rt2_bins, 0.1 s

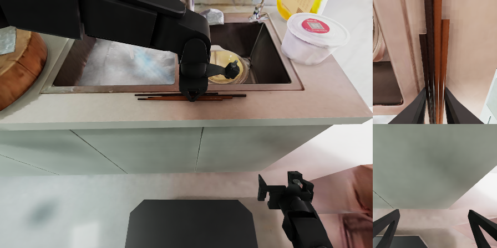R 334 -269 -178, 83 -9 -54, -1 -99 14, 99. L 521 8 13, 0 0 -100, -100 1 0, 24. Base. Camera 218 23 377, 50 0 -87, 0 -100 0

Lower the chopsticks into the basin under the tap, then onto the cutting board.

0 128 128 128 128 128 128 2 125 128 130 130 130 127 255 128 128 128
